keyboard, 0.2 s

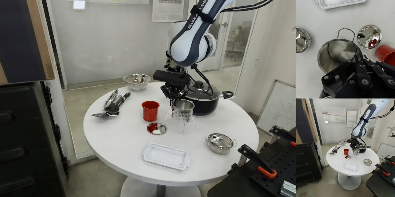R 120 379 689, 1 100 0, -89 1 46, 3. Camera 519, 1 45 89, 100 -2 0

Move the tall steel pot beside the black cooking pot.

> d49 r8 w21 x3
